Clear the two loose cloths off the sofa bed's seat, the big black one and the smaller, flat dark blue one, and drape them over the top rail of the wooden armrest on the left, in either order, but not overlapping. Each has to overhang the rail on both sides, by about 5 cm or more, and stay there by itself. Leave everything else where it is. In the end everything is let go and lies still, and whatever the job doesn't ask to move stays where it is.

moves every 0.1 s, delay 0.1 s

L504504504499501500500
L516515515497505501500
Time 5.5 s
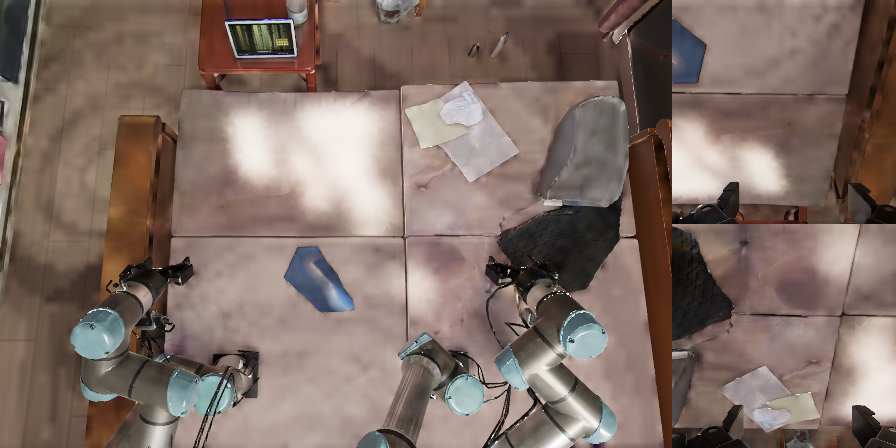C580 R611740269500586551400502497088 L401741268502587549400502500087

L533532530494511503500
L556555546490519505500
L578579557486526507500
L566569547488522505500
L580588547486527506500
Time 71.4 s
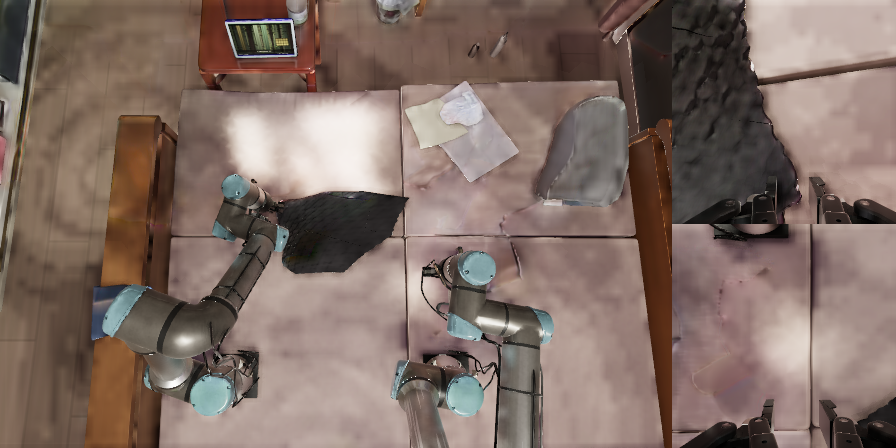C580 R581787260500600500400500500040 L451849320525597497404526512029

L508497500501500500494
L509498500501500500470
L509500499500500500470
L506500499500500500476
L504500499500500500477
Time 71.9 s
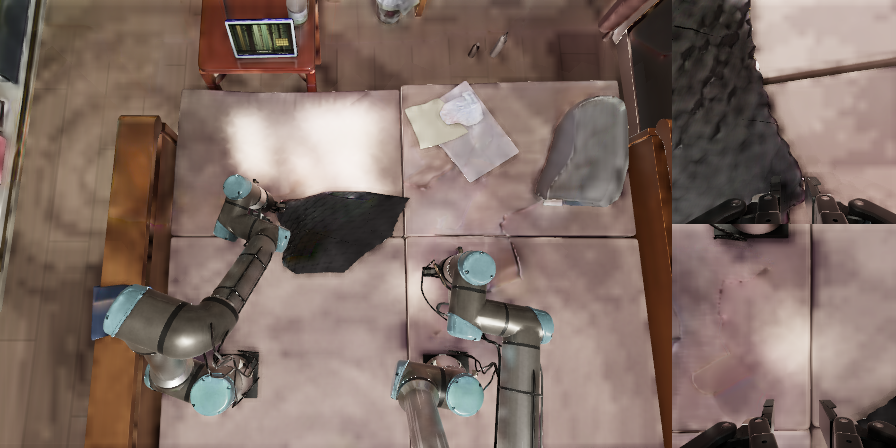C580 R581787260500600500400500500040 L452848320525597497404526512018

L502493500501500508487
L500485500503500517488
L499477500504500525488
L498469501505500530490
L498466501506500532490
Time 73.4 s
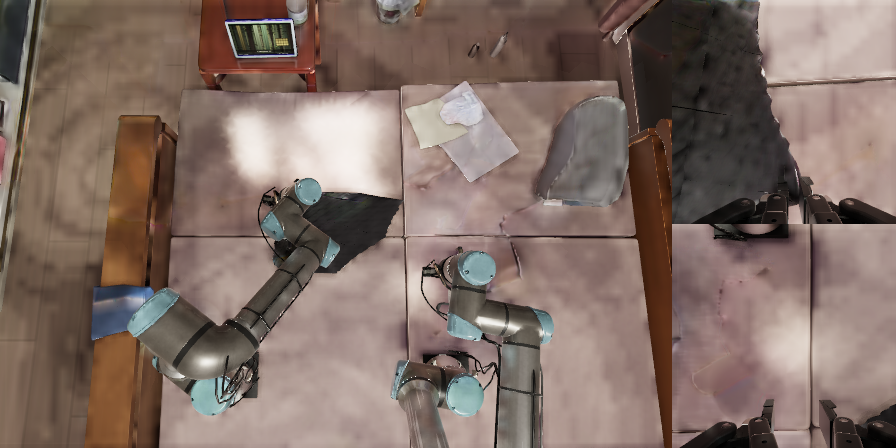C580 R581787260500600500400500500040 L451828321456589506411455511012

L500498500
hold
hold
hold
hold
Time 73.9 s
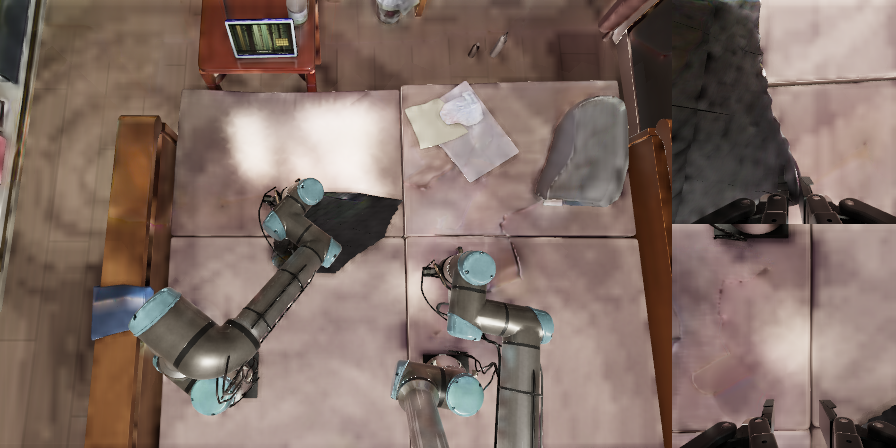C580 R581787260500600500400500500040 L451828321454589506412454511012

L495497499501500501490
L490494499
L484492498501500502490
L480490497501500503490
L478490497500499503490
L477489497500499504490
L477489497500499504490
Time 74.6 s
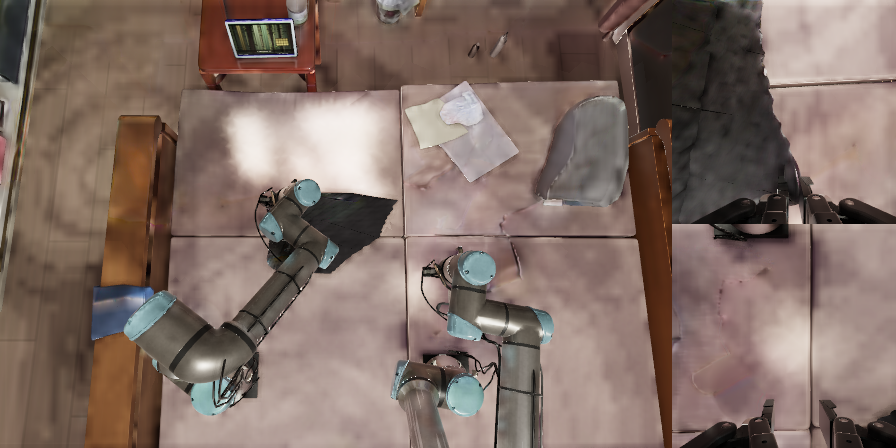C580 R581787260500600500400500500040 L447825320452587506413451511012

L477489496500499504490
L477489496501500504490
L476489496501500504490
L476489496501500504490
L476489496501499504490
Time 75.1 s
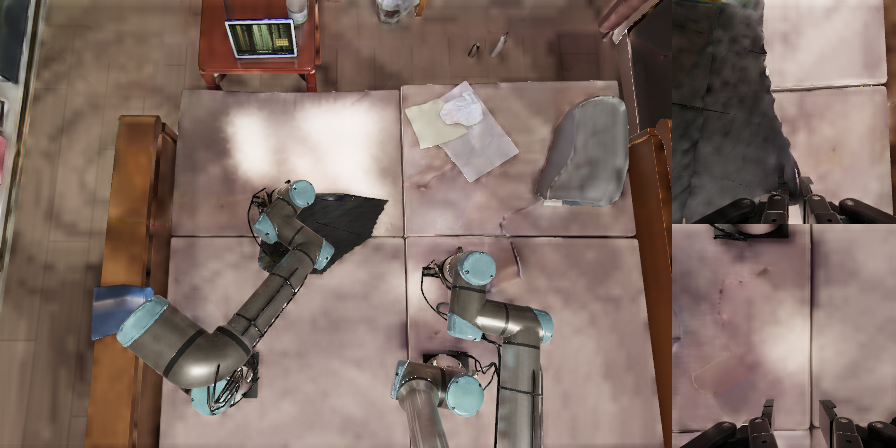C580 R581787260500600500400500500040 L440822319448585507415448510012

L476489497500499503490
L477489497500499503490
L476489497500499503490
L476489496500499504490
L476489496501500504490
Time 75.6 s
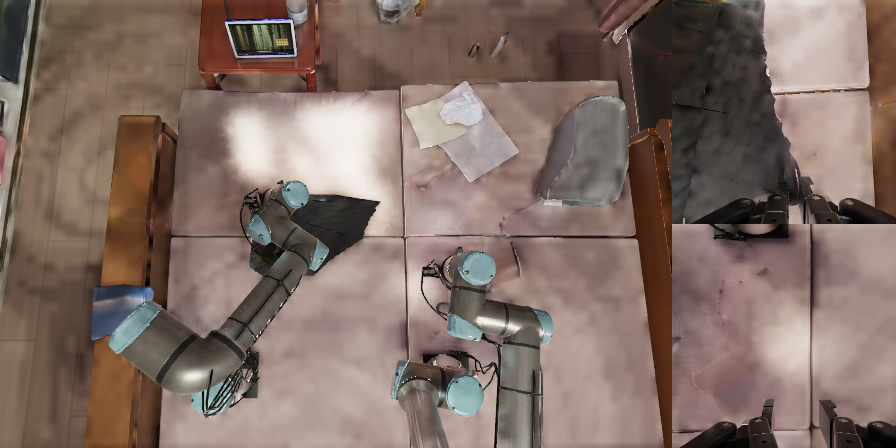C580 R581787260500600500400500500040 L434819318445583506417445509012

L476489496501500504490
L476489496501500504490
L476489497500499504490
L476489497500499504490
L482491497
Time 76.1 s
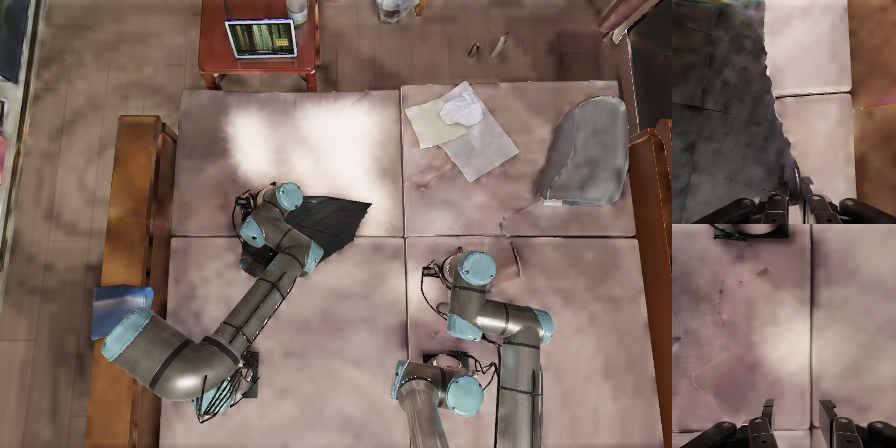C580 R581787260500600500400500500040 L427816316442581507419441509012

L482491498
L481491498500500503490
L479490498501500503490
L478489498501500503490
L477489498501499504490
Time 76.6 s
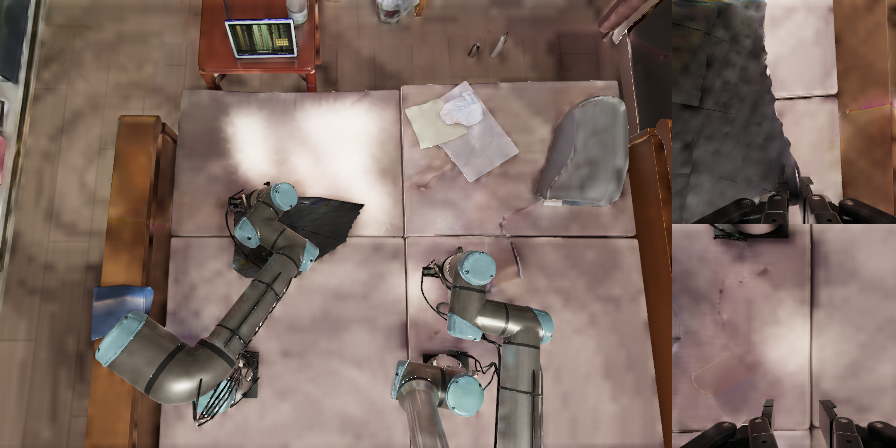C580 R581787260500600500400500500040 L421813316439579507421439508012

L476489498500499504490
L476489497500499504490
L476489497500499504490
L481491498
L481491498
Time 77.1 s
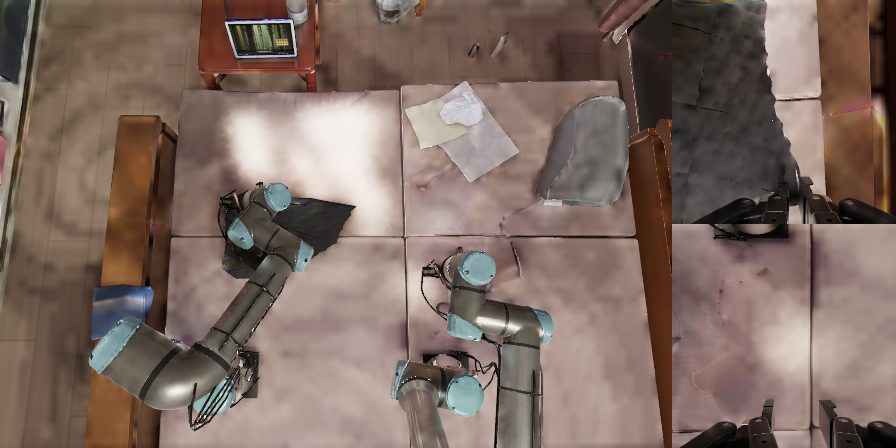C580 R581787260500600500400500500040 L415810315436577506424436507012

L481491499500500502490
L480490499500500502490
L478489499501499503490
L477489499501499503490
L476489499501499503490
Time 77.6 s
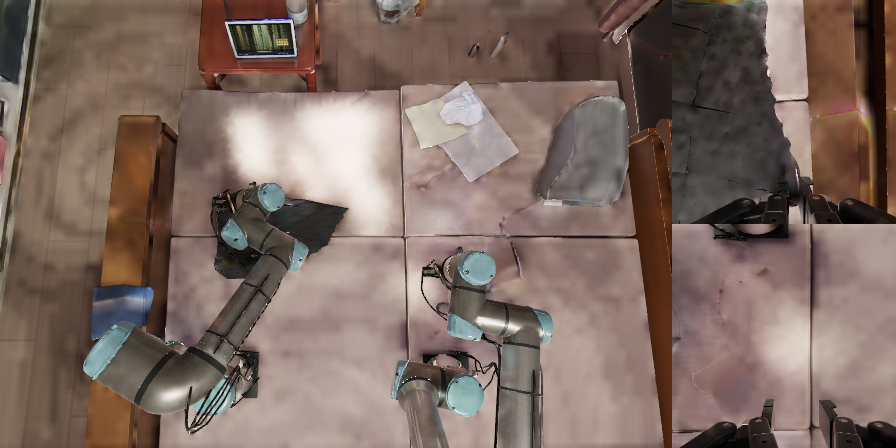C580 R581787260500600500400500500040 L409807315434575506425434507012

L476489499
L476489499500499503490
L482491499
L482491500
L481491500500500502490
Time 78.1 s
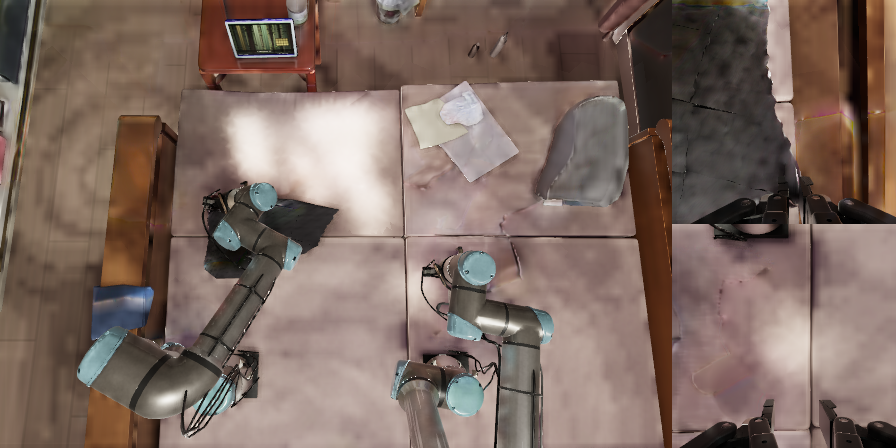C580 R581787260500600500400500500040 L403804314432573506427432506012

L480490501500500502490
L478489501500500503490
L477489501
L477488500500499503490
L476488500500499503490
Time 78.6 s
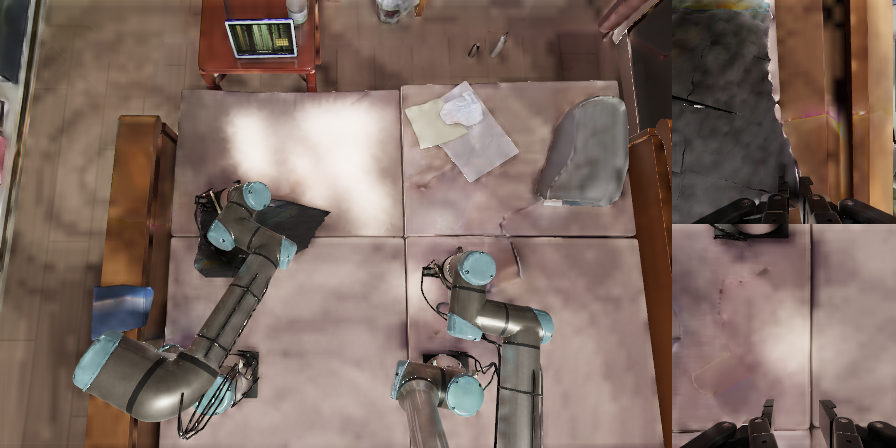C580 R581787260500600500400500500040 L397801314430571506429430506011

L477488501501499503490
L477488501501499503490
L477488501
L476488501500499503490
L476488501
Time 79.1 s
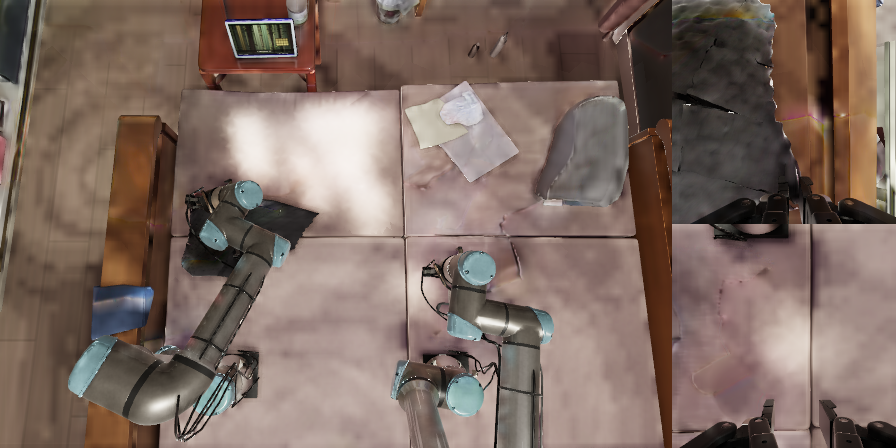C580 R581787260500600500400500500040 L390798314428569506431428505011

L476487501500499503490
L477487501
L477487501501500503490
L477488501
L477488501501500503490
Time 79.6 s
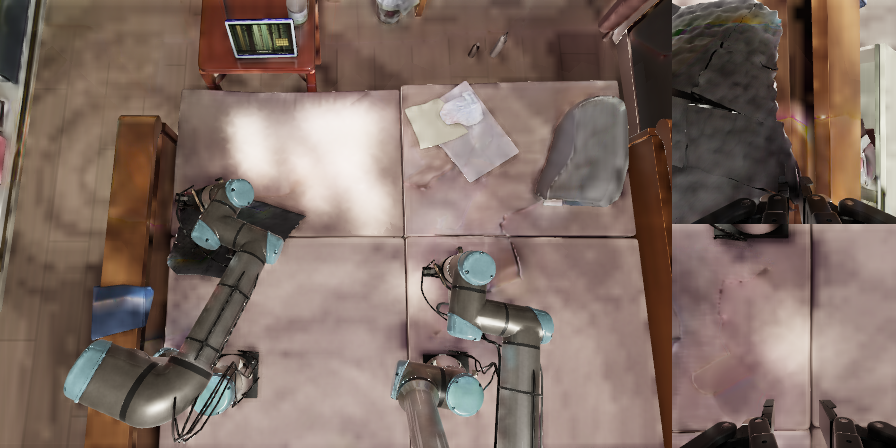C580 R581787260500600500400500500040 L384794315426567505433426505011

L476488501501499503490
L476488501500499503490
L476488501500499503490
L477487501
L477487501500499503490
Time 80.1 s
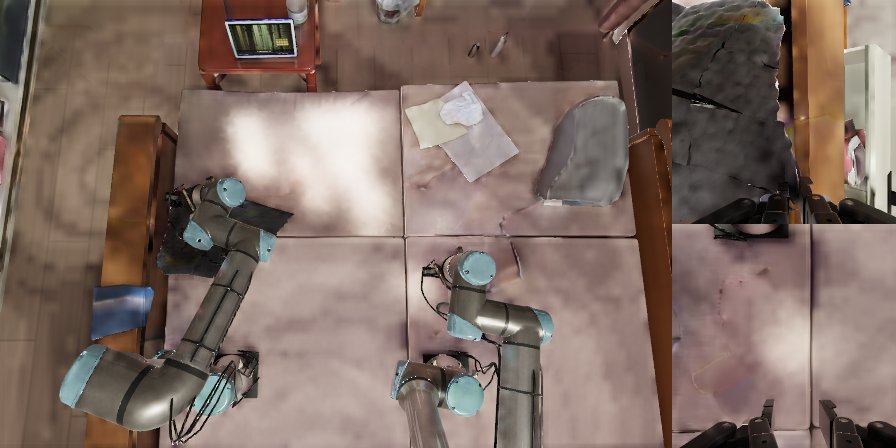C580 R581787260500600500400500500040 L377791315424565505435424504011

L477487501
L477487501501499503490
L482490500
L467480501501499504490
L452469502501499506490
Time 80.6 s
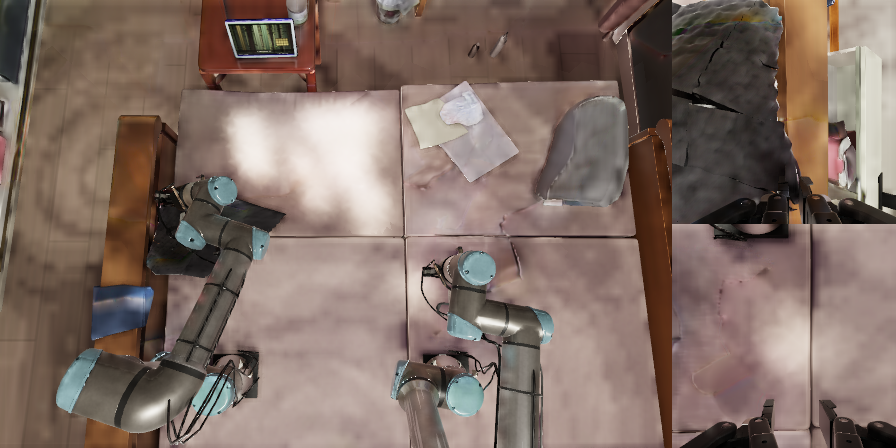C580 R581787260500600500400500500040 L370787315422563504437422503011

L438456503501499504490
L430446504500499502490
L444455503
L444450503500499498490
L444446502500499497490
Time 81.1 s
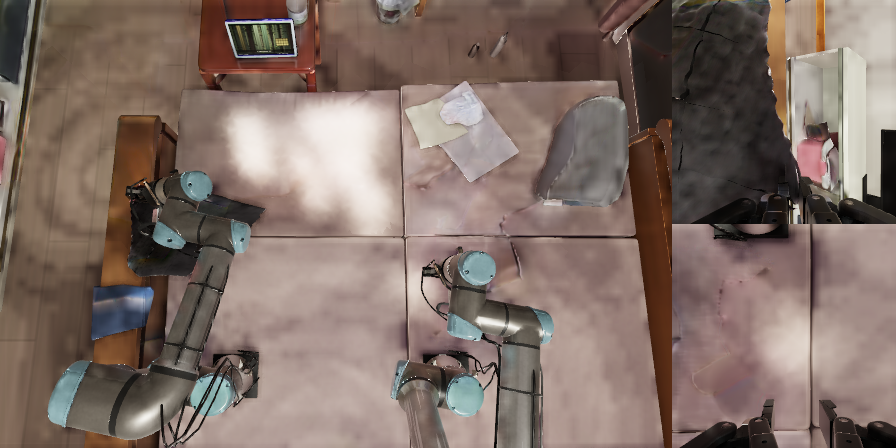C580 R581787260500600500400500500040 L354776315420560504440420503011

L440438503500499496490
L436433503500499495490
L450446502500499496490
L450446502500499496490
L449446502500499496490
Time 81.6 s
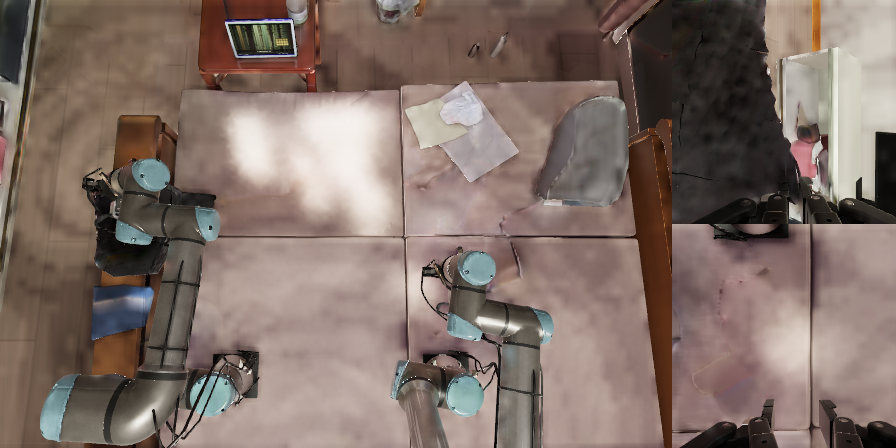C580 R581787260500600500400500500040 L337758316423563503437423502011

L452449502500499496490
L455453502500499496490
L467466501
L479478501
L488488500
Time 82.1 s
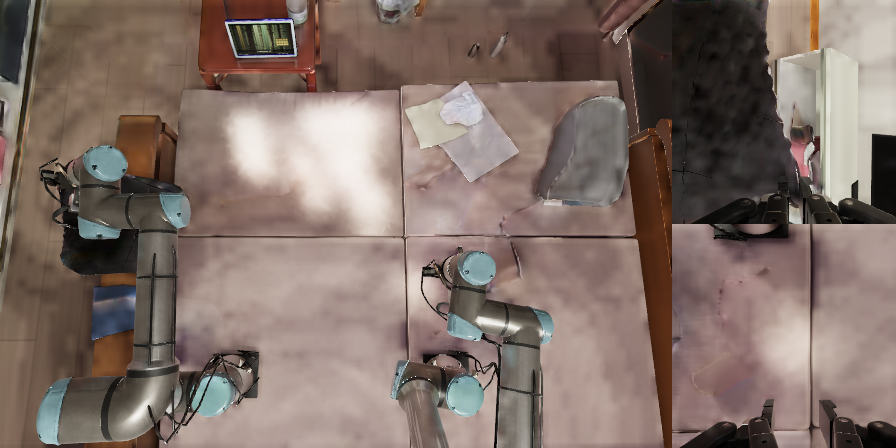C580 R581787260500600500400500500040 L324744317425566502434425501011

L494495500
L497498500
hold
hold
hold
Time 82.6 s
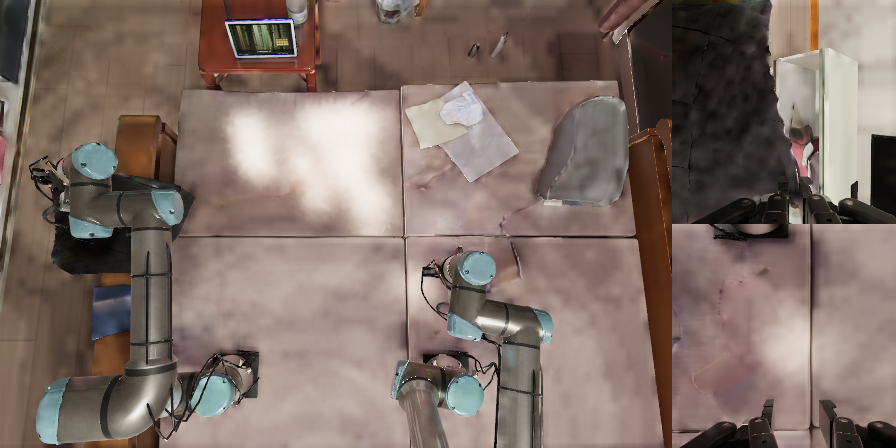C580 R581787260500600500400500500040 L322742317426567502433426501011

hold
hold
L498504500499500499490
L493513502497500495490
L486528504494499489490
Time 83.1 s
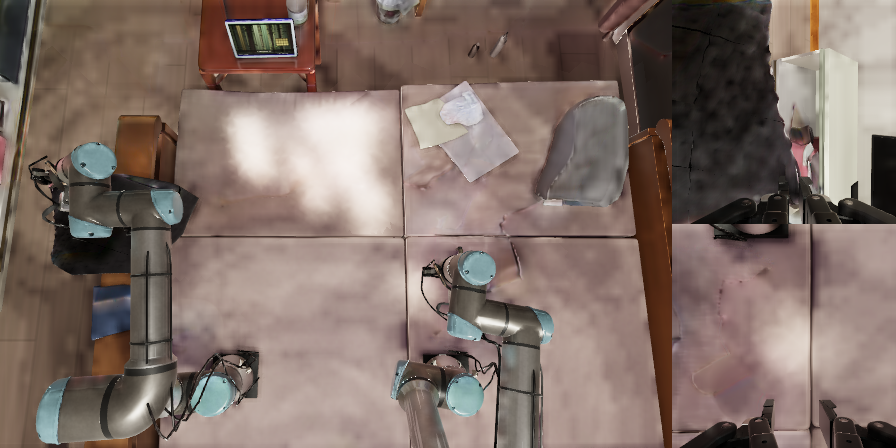C580 R581787260500600500400500500040 L322742317426567502433426501011

L477544506492498482490
L468561507490497474490
L460575507489497467490
L454585507490497462490
L450590506492497458490
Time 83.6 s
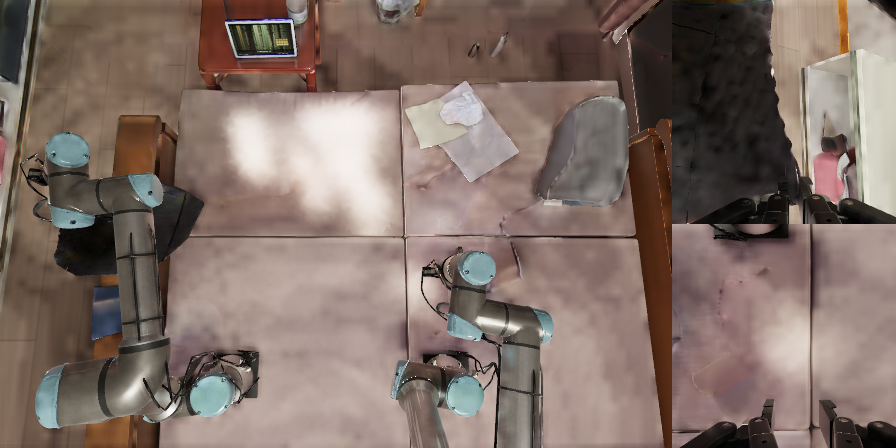C580 R581787260500600500400500500040 L314757318441581494419442505011

L447591504496497455490
L446588502500497455490
L446582501504497456490
L448573499507497459490
L452562498508497464490
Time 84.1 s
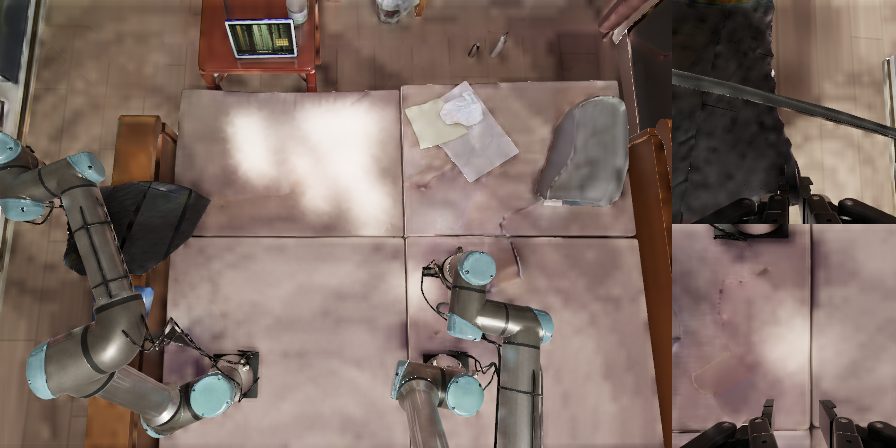C580 R581787260500600500400500500040 L299783319483598490401484504011

L459549498509497471490
L469535498507497479490
L480522498505498487490
L488513499503499492490
L494507499502499496490
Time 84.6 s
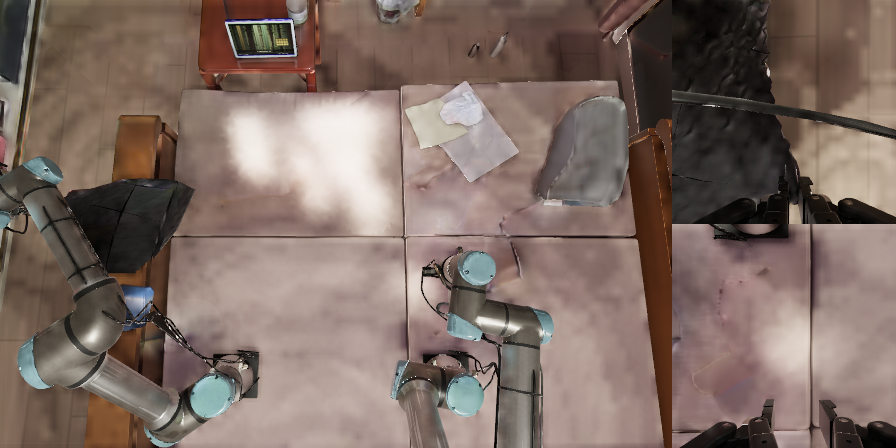C580 R581787260500600499400500500040 L287797318511599499401511501011

L497503500
hold
hold
hold
hold
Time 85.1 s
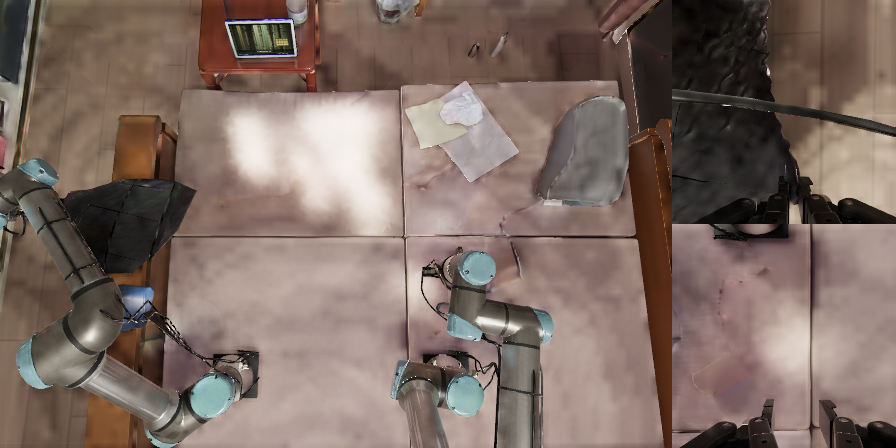C580 R581787260500600499400500500040 L286799318514599500401514500011

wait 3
L500500498
L500500496500499500490
L500500494
L499500493500498500490
L499498492
L499498493500497500490
L499498493
L500498495
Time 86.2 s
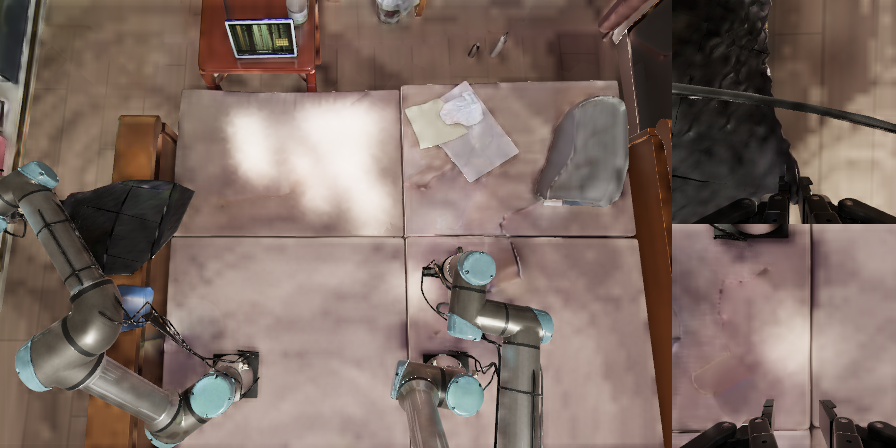C580 R581787260500600499400500500040 L286799316514599500401514499011

L500498495
L500498495
L500498495500498500490
L500498495
L500498495
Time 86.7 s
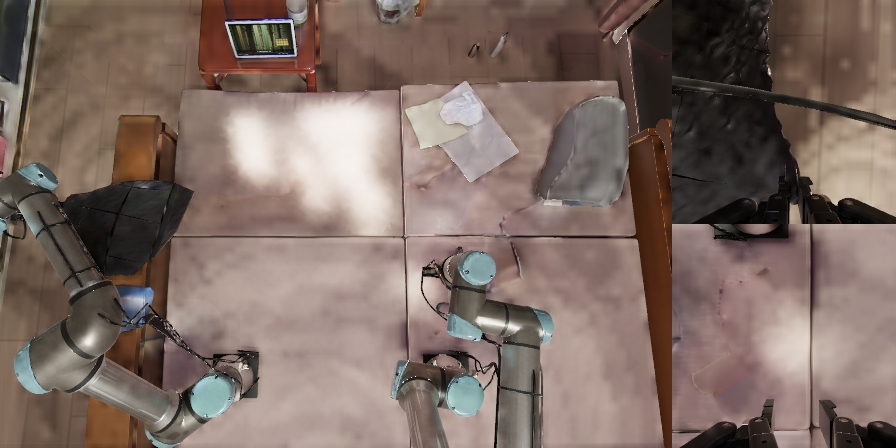C580 R581787260500600499400500500040 L286799315514599500401514497011

L500498495
L500498495500498500490
L499498495
L499499495
L499499495
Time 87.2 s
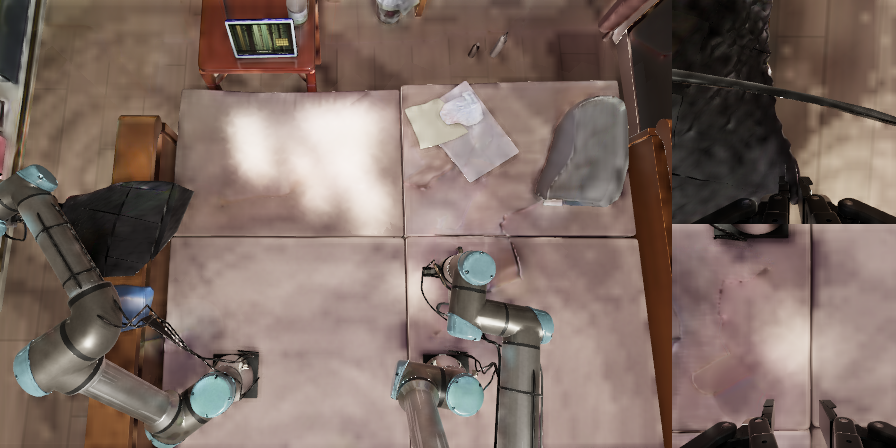C580 R581787260500600499400500500040 L286799314514599501401514495011

L500499496
L500498497
L500498498
L500498498
L500498499
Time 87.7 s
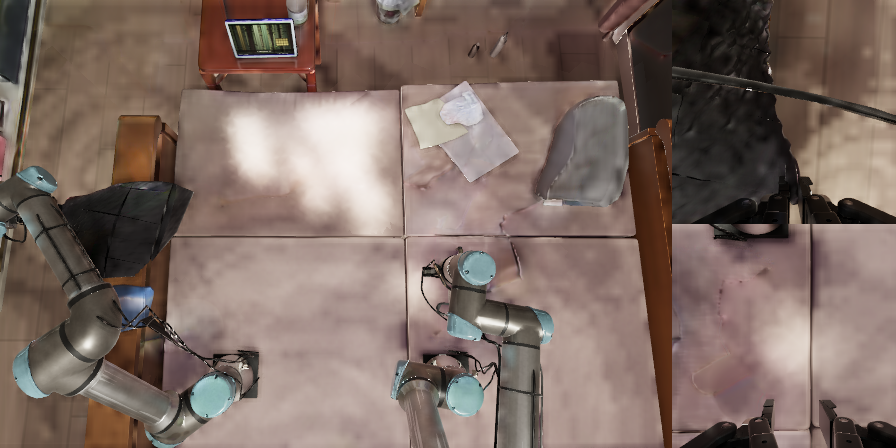C580 R581787260500600499400500500040 L285799313514599501401514495011

L500498499
hold
hold
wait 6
L500500500500499500529
L500500500500499500529
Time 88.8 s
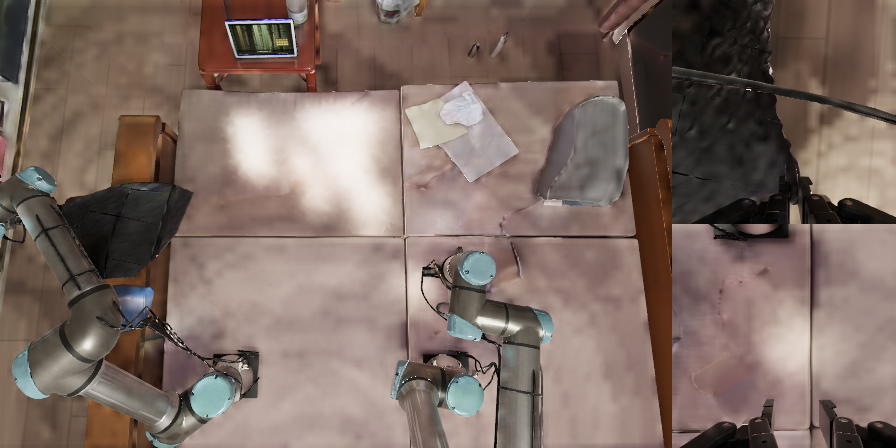C580 R581787260500600499400500500040 L285798312514599501401514495010

L500500500500499500529
L500500500500499500529
L500500500500500500518
hold
hold
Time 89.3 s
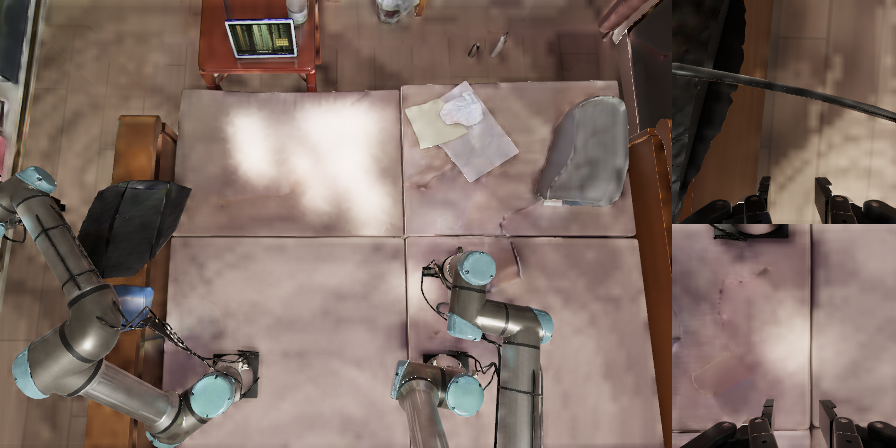C580 R581787260500600499400500500040 L285798312514599501401514494039

hold
hold
hold
hold
hold
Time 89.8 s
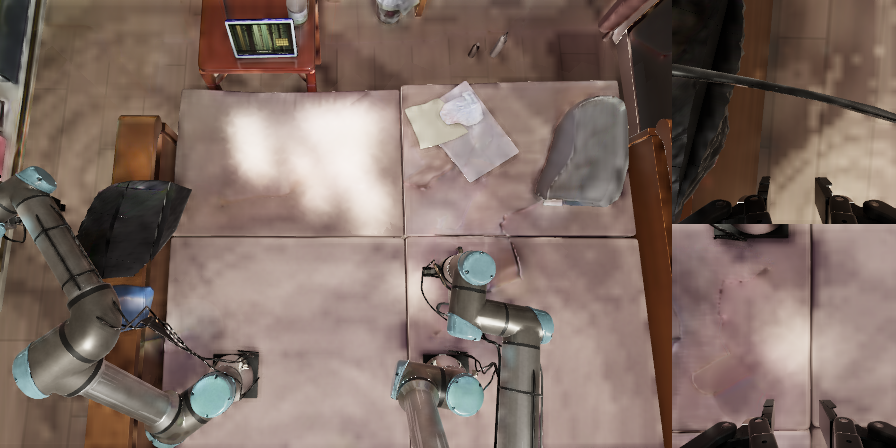C580 R581787260500600499400500500040 L285798312514599501401514494040

hold
L500479495500499504500
L499458490500499508500
L501438481500499510500
L504425475499499511500
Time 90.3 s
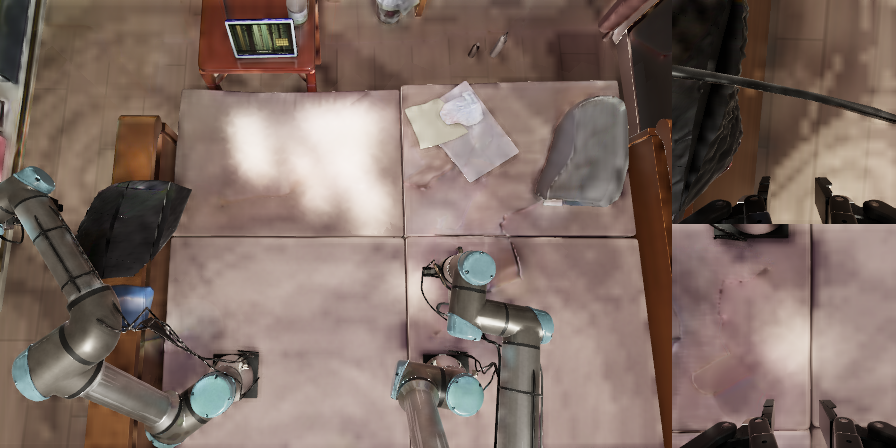C580 R581787260500600499400500500040 L285794311511599501401512494040

L504439478499499508500
L503457484499499505500
L502475491500500503500
L501487495
L501494498
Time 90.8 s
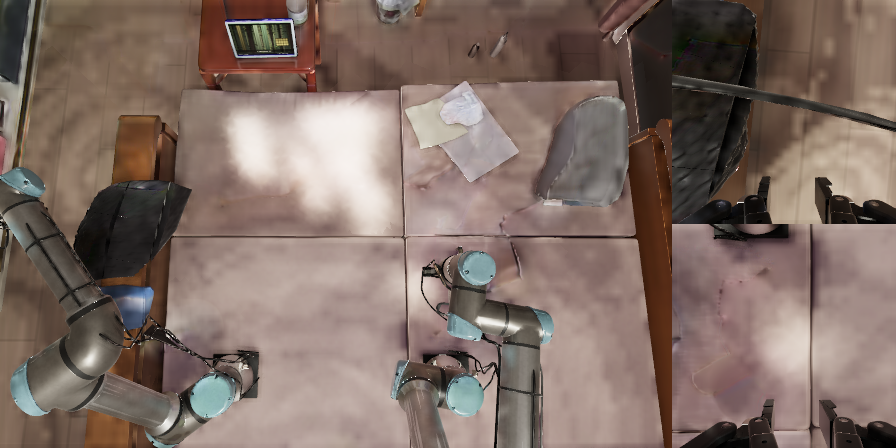C580 R581787260500600499400500500040 L286778306504600500400504493040

L501497499
hold
hold
hold
hold
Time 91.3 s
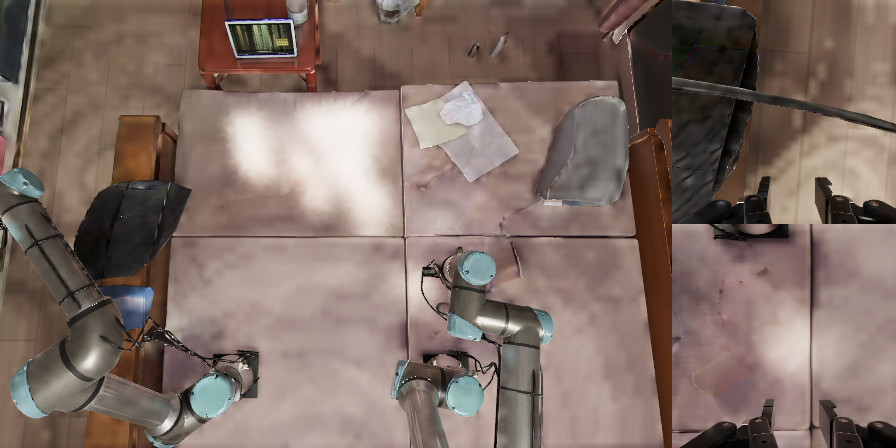C580 R581787260500600500400500500040 L286777305503600500400503493040

hold
hold
hold
hold
hold
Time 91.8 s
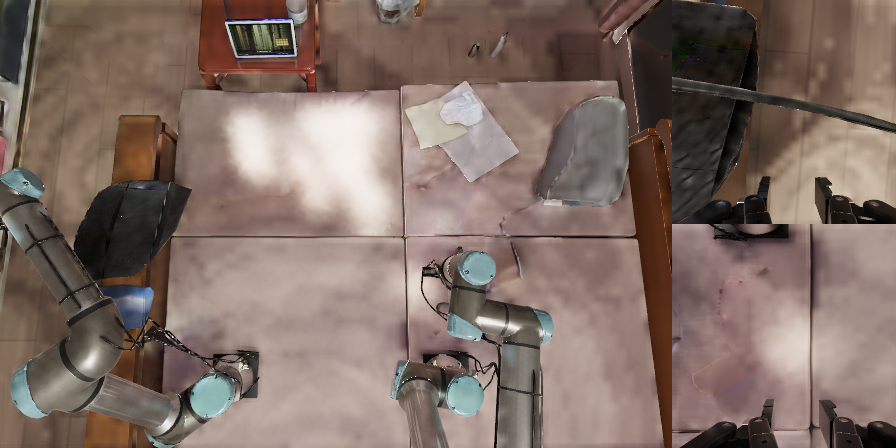C580 R581787260500600500400500500040 L286777305503600500400503493040

hold
hold
hold
hold
hold
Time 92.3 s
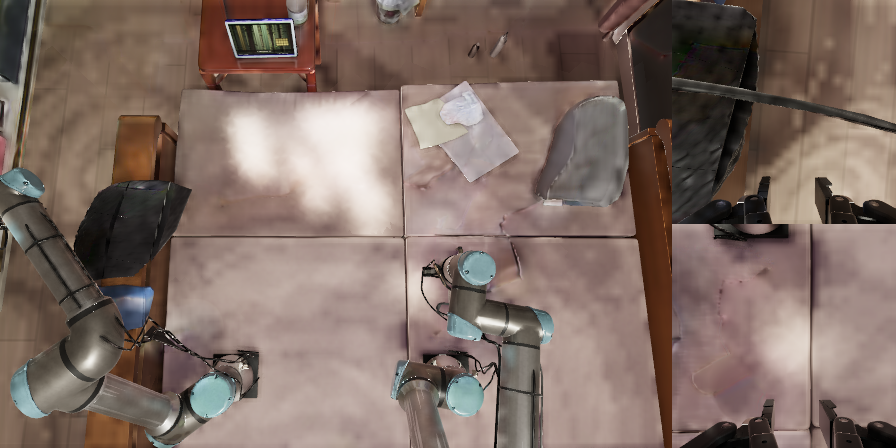C580 R581787260500600500400500500040 L286777305503600500400503493040

done
